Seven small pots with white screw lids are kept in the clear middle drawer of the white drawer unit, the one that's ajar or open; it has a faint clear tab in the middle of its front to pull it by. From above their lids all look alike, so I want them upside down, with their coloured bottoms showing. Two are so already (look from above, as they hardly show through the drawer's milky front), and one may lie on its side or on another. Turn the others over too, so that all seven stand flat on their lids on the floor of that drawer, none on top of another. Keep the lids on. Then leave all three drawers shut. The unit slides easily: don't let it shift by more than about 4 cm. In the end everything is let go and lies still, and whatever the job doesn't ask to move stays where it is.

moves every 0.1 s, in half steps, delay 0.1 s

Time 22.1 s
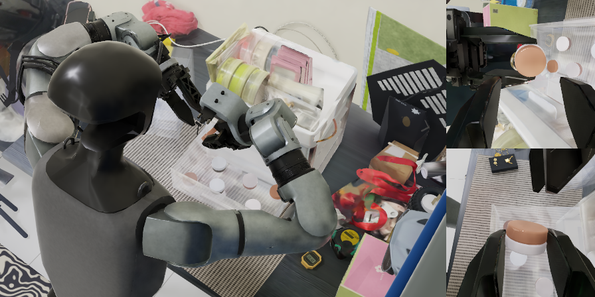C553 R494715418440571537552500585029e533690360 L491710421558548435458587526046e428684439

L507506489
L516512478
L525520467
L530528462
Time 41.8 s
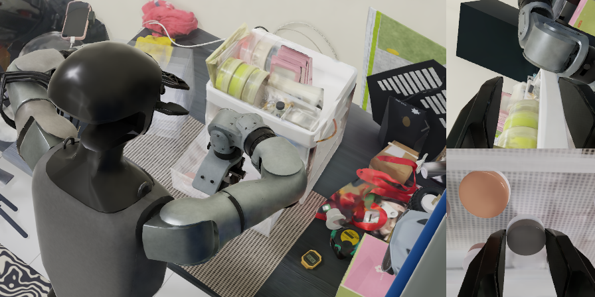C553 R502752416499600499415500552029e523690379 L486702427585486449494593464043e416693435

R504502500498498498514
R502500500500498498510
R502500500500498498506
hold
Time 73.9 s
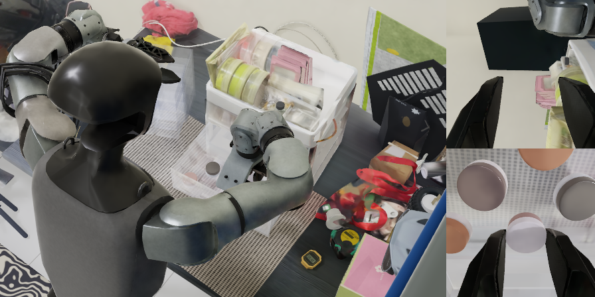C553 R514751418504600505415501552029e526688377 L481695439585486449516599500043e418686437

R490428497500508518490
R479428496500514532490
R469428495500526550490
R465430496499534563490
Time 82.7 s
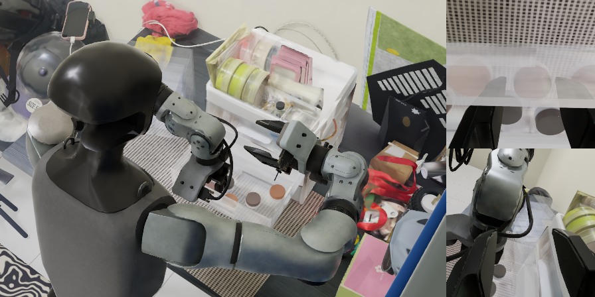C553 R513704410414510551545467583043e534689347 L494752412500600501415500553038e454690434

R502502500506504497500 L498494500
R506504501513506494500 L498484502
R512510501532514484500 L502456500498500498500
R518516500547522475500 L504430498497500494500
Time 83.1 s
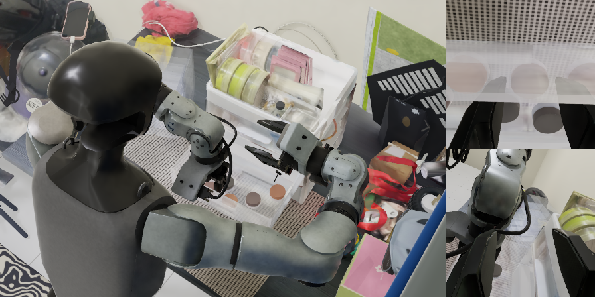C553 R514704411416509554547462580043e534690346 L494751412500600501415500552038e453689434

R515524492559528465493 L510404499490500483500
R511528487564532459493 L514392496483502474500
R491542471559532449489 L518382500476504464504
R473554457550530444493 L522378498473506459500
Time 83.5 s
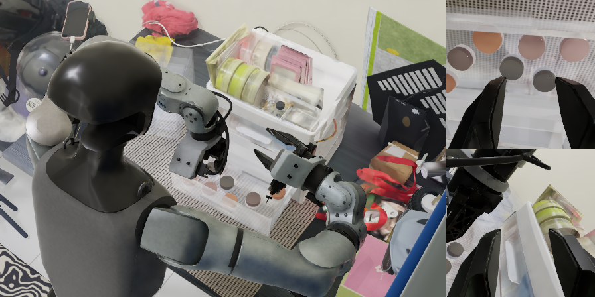C553 R518708410431503572551431551036e532694341 L495736414510599496414511550039e448683437

R447568439535528432490 L518402496478506466500
R437568439528528424493 L517426492483506474500
R428572448517528420487e418512382 L511458491490506485500
R425572462513528420491e401530402 L508476495495502492500
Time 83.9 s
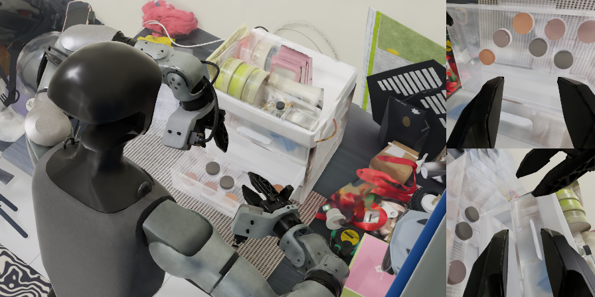C553 R509724398450513585531411532023e523698323 L497722415527595484419531549042e440679438

R440572489506532431488 L506488495
R455574507503532437492 L504490498
R470558517502526460495 L504492498
R473546511497518476500 L504492498
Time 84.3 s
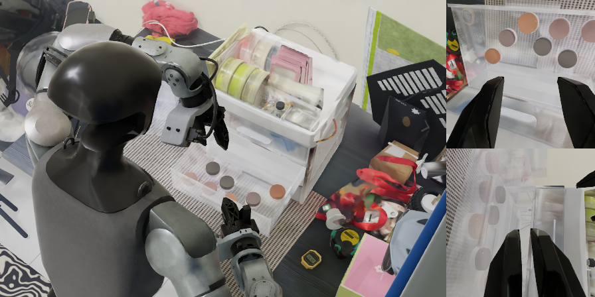C553 R501736397476523594501403524007e507705311 L498720414528594483419533549042e440678438

R478524504497506490500 L504494498
R480512498 L502496498
R481504494
R481504494
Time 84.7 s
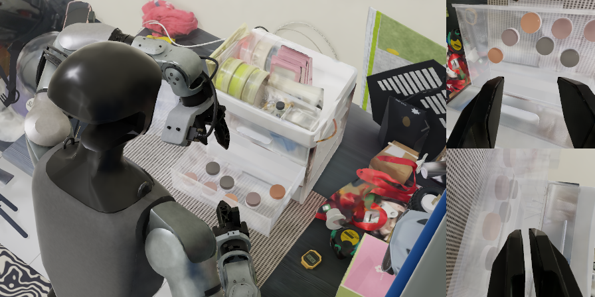C553 R500740398484526595494403525005e502710312 L498720414529594483420534549042e440678438

R481502496
R481502496
R485500496
R490498497
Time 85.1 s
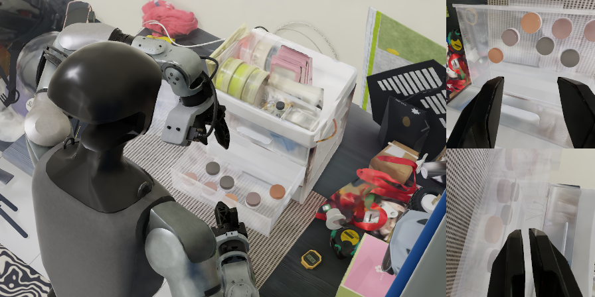C553 R499741398483526595494404526005e501710312 L498719414529594483420534549042e440678438

R494498499
hold
hold
hold
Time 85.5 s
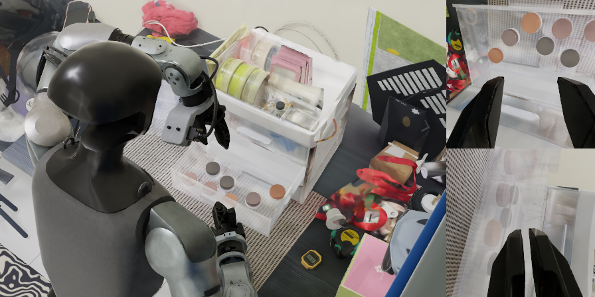C553 R498740398482526595495403525005e501710311 L498719414529594483420534549042e440678438

hold
R497504506
R493506511
R500510520
R511512527
R527510541
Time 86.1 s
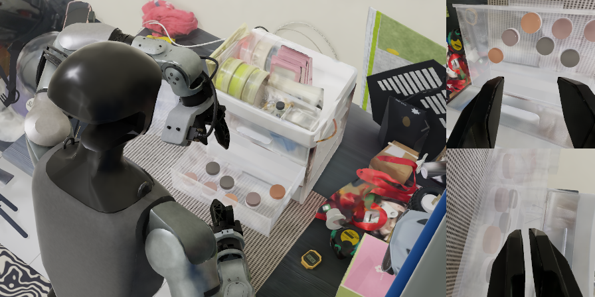C553 R498741400482525595495403525005e501712313 L498719414529594483420534549042e440678438

R534508553
R546506565
R550506571
R552506573
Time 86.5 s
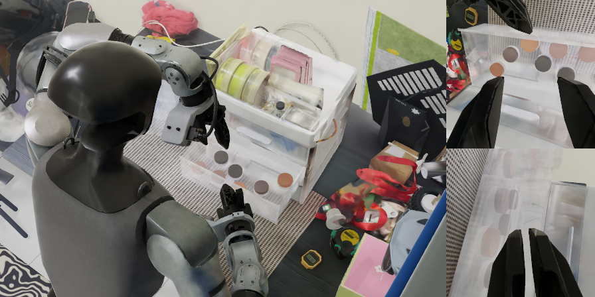C553 R503742410481525595494403525005e506717322 L498719414529594483420534549042e440678438

R555506574
R552506571
R549506565
R542504552
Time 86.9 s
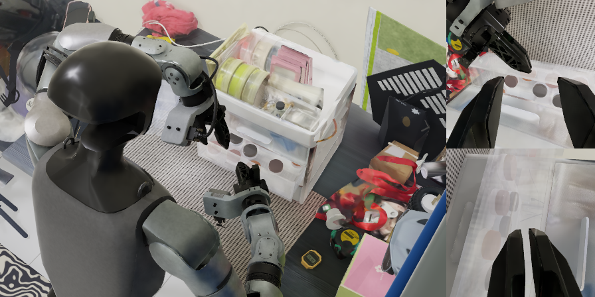C553 R510742423480525595494403525005e512720334 L498719414529594483420534549042e440678438

R537502542
R532500533
R529498529
R527496523
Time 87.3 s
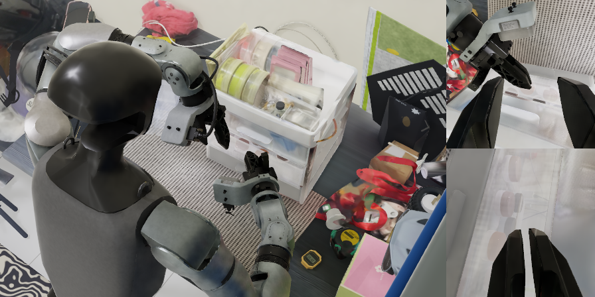C553 R514743429480527594495404527005e515720341 L498719414529594483420534549042e440678438

R522492520
R517492512
R517492510
R521490508
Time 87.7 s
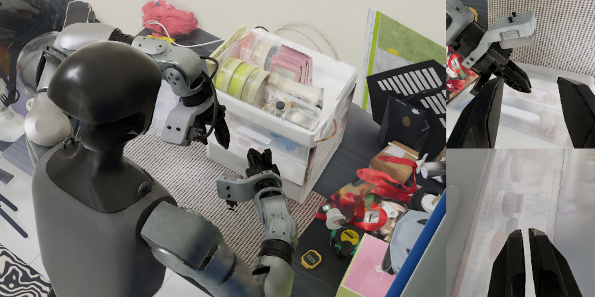C553 R515744431480527594495404526005e516720343 L498719414529594483420534549042e440678438

R527488505
R526486497
R523482493
R517474476502506498506
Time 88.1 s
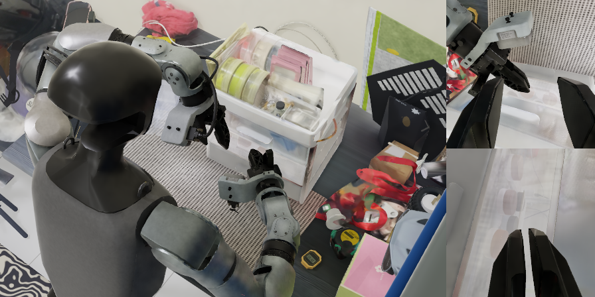C553 R516744430480527594496404527004e516719343 L498719414529594483420534549042e440678438

R508466465502502500506
R505458457504502500515
R504452459506502499512
R502452462508502499520
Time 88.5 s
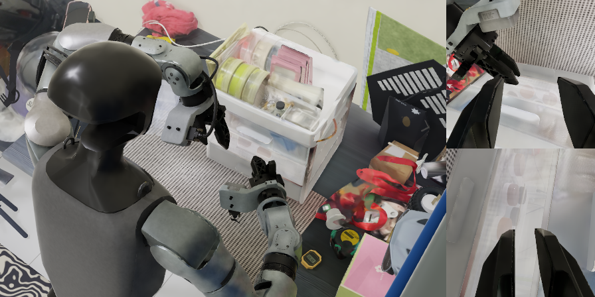C553 R516741423481529594496404529018e516718335 L498719414529594483420534549042e440678438

R504452467506502497514
R506460477506502497513
R507466487506502497506
R510476497
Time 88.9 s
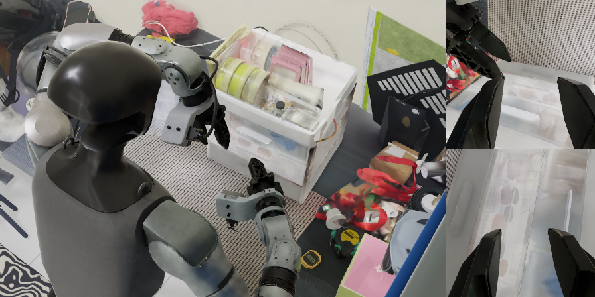C553 R515736416481528594496404528038e515715328 L498719414529594483420534549042e440678438

R512484501
R512488503
R510490503
R510490503
R510490503
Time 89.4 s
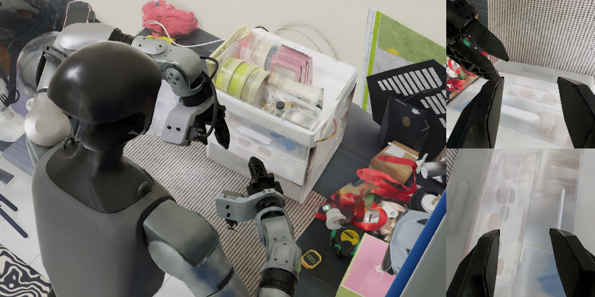C553 R515735415481527594496404527039e515715327 L498719414529594483420534549042e440678438

R508492503
R506494503
R504498502
hold
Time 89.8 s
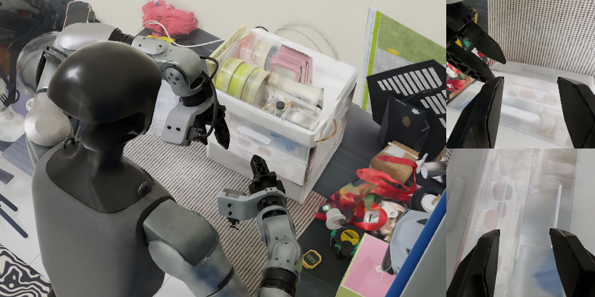C553 R516734416482526595496404526039e515715327 L498719414529594483420534549042e440678438

hold
hold
hold
hold
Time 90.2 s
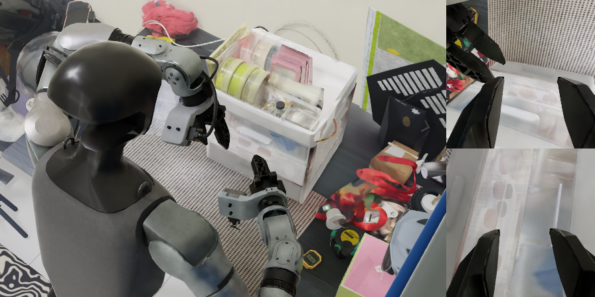C553 R517734416482526595496404526039e515714327 L498719414529594483420534549042e440678438

hold
hold
hold
hold
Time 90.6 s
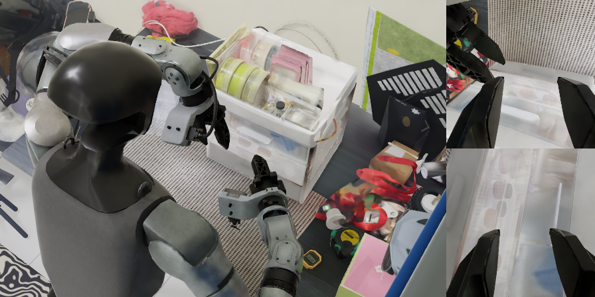C553 R517734416482526595496404526039e515714327 L498719414529594483420534549042e440678438

hold
hold
hold
hold
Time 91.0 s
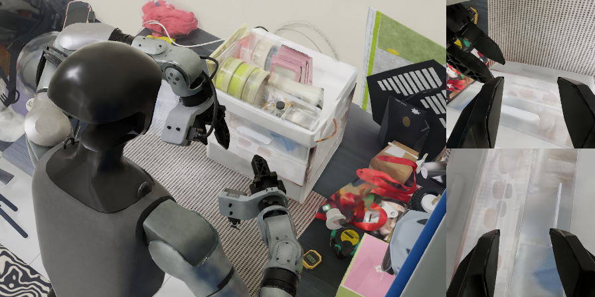C553 R517734416482526595496404526039e515714327 L498719414529594483420534549042e440678438

hold
hold
hold
hold
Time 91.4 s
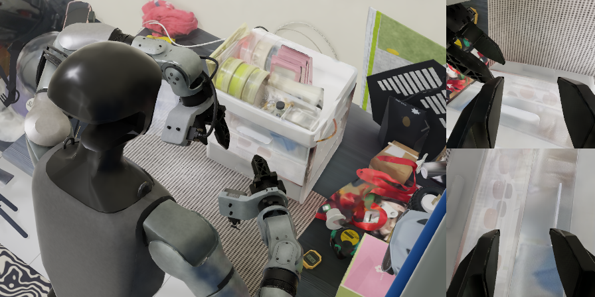C553 R517734416482526595496404526039e515714327 L498719414529594483420534549042e440678438

done
